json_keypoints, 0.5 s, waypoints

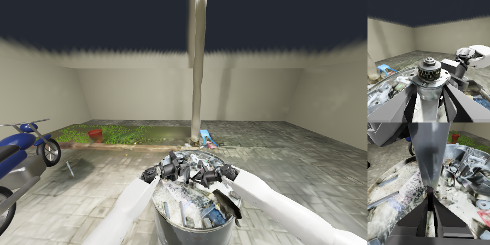R 615 -9 66, 29 80 -52, 94 -34 -1, 11. L 632 35 176, 44 -90 2, -90 -44 -2, 47. Base. Camera 143 60 608, 94 -1 -34, -1 -100 0
{"right": {"points": [580.4, -105.9, 127.8, 600.6, -4.1, 65.7, 629.5, -14.6, 65.5]}, "left": {"points": [579.8, 142.8, 173.2, 602.3, 20.3, 174.9, 662.2, 49.5, 176.2]}, "base": [0.0, 0.0, 0.000]}

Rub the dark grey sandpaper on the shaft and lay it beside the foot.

{"right": {"points": [581.6, -106.6, 131.5, 606.6, -6.1, 70.2, 625.4, -12.8, 70.1]}, "left": {"points": [578.2, 142.0, 173.3, 620.9, 29.4, 174.3, 639.7, 38.4, 174.6]}}
